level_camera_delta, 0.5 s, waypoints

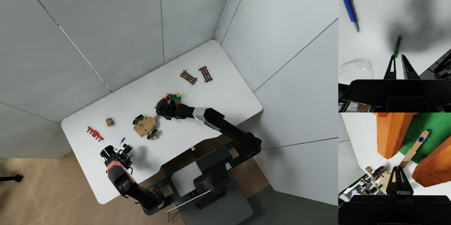R -67 1412 313, -53 84 13, 77 54 -34, 0. L -261 1417 26, 13 99 10, 84 -5 -54, 16. Camera 1462, 0 98 22, 100 0 0

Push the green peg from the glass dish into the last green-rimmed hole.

R502502500500500499500 L485505481528498471505
